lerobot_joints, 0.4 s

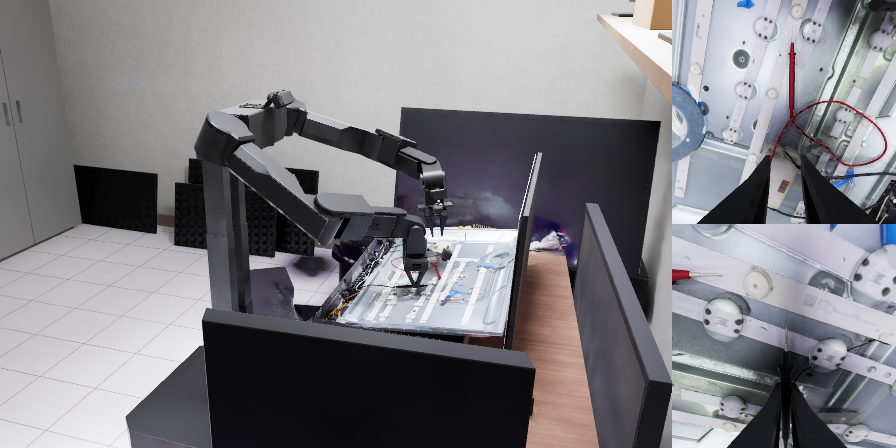R joints -61 11 85 -63 -74 -36 71, 637 -47 90, 6 0 -100, 30 -95 2, 7. L joints 68 -26 -76 66 60 -33 -71, 662 125 188, 16 -13 -98, -95 -30 -11, 24. Torso joints 60. Base. Camera 959 -1674 875, -31 89 -34, 94 33 0
{"right_j1.pos": -61.4, "right_j2.pos": 10.7, "right_j3.pos": 85.4, "right_j4.pos": -62.7, "right_j5.pos": -73.8, "right_j6.pos": -35.6, "right_j7.pos": 71.0, "right_grip.pos": 7, "left_j1.pos": 67.8, "left_j2.pos": -26.4, "left_j3.pos": -75.6, "left_j4.pos": 66.5, "left_j5.pos": 59.6, "left_j6.pos": -33.0, "left_j7.pos": -70.5, "left_grip.pos": 24, "t1.pos": 60.0, "forward.pos": 0.0, "left.pos": 0.0, "turn_left.pos": 0.0}

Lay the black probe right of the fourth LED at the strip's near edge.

{"right_j1.pos": -61.9, "right_j2.pos": 10.7, "right_j3.pos": 85.4, "right_j4.pos": -62.7, "right_j5.pos": -73.8, "right_j6.pos": -35.6, "right_j7.pos": 71.0, "right_grip.pos": 0, "left_j1.pos": 67.8, "left_j2.pos": -26.4, "left_j3.pos": -75.6, "left_j4.pos": 66.5, "left_j5.pos": 59.6, "left_j6.pos": -33.0, "left_j7.pos": -70.5, "left_grip.pos": 25, "t1.pos": 60.0, "forward.pos": 0.0, "left.pos": 0.0, "turn_left.pos": 0.0}
